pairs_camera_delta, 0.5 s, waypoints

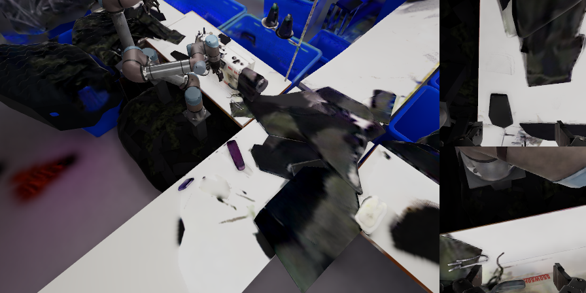R -16 -502 1528, 11 41 91, -50 -77 40, 87. L -545 -1128 1815, 45 69 57, 62 -70 35, 87. Camera 1360, -1 -45 -89

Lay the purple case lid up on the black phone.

R: position x=+4 y=+2 z=-1 rotation rx=+0.0 ry=+0.2 rz=+0.8 grip=+1 | L: position x=-4 y=-4 z=-3 rotation rx=-0.3 ry=+0.3 rz=-0.4 grip=+1
